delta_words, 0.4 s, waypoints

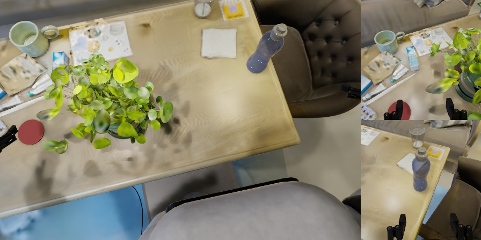R 429 574 242, -49 59 65, 80 0 60, 70. L -432 589 122, 12 60 79, 99 0 -15, 70. Camera 871, 0 97 24, 100 0 0

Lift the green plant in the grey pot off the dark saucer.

L right 14 down 9 away 15 cw 5 tipright 1
